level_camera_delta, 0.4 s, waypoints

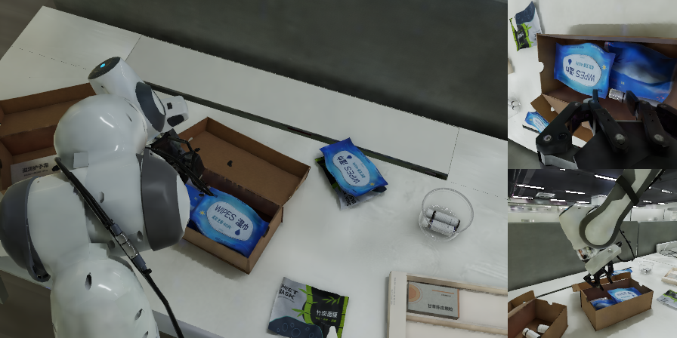R -139 1125 624, 40 89 -22, -79 46 40, 42. Camera 1253, 0 86 50, 100 0 0

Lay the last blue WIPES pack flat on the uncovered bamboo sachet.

R537568475493503484497
